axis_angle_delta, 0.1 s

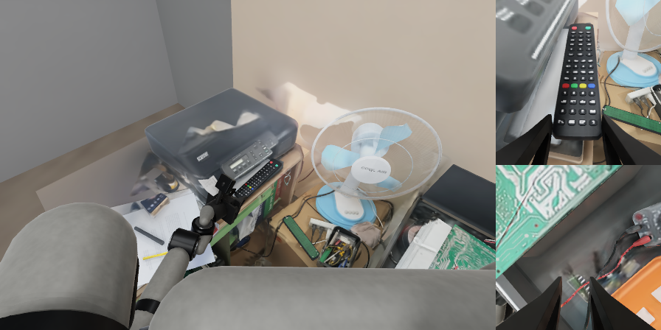R 129 -565 148, 50 4 -87, 10 -100 1, 24. L 514 79 139, 74 -58 -34, -62 -78 -1, 42. Base. Camera 58 59 769, 68 -1 -73, 1 -100 2

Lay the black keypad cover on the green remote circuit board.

right rotation: -0.56 0.77 0.31 0.1; gripper: 2.4
left position: -0.4 0.3 0.0; rotation: -0.80 0.49 -0.36 0.1; gripper: 3.6
base: 0.0 0.0 0.0
